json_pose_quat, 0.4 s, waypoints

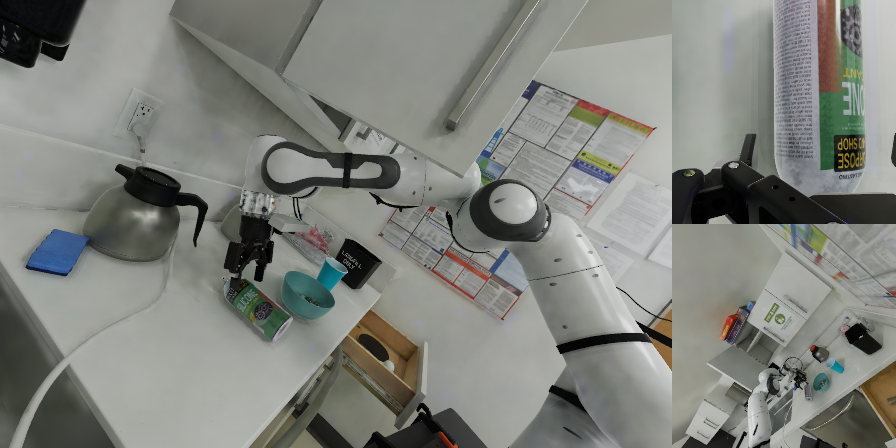R 559 310 57, -35 -20 -92, -50 87 0, 89. Camera 73 659 381, 70 -70 -15, -54 -65 53
{"arm": {"position": [0.559, 0.310, 0.057], "rotation": [0.197, 0.253, -0.946, 0.053], "gripper": 0.089}}

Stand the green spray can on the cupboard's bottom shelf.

{"arm": {"position": [0.545, 0.300, 0.026], "rotation": [0.191, 0.256, -0.946, 0.056]}}
